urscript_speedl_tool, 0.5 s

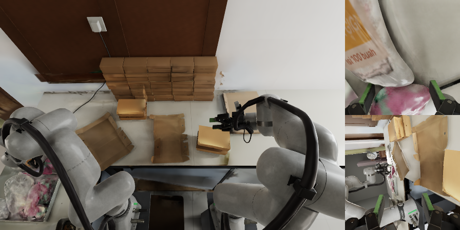R 201 840 488, -91 38 17, 37 93 -7, 67. L -802 1090 386, 12 99 -3, 23 0 97, 91. Camera 1099, -1 84 55, 100 2 0

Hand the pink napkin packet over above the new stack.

speedl(in_tool([0.000, 0.000, 0.000, 0.00, 0.00, 0.00]), a=5) # right
rq_move(68) # right
speedl(in_tool([0.001, -0.001, 0.000, -0.01, 0.00, 0.00]), a=5) # left
rq_move(0) # left
